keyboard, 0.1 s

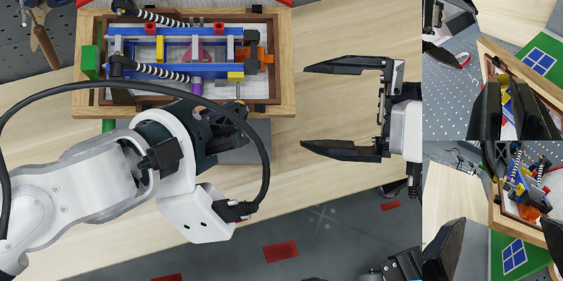R 99 524 175, -98 16 9, 0 -50 86, 68. L 22 511 166, 61 62 50, -71 70 1, 10. Camera 791, 0 96 26, 100 0 0

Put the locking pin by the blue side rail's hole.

L> w3 x10
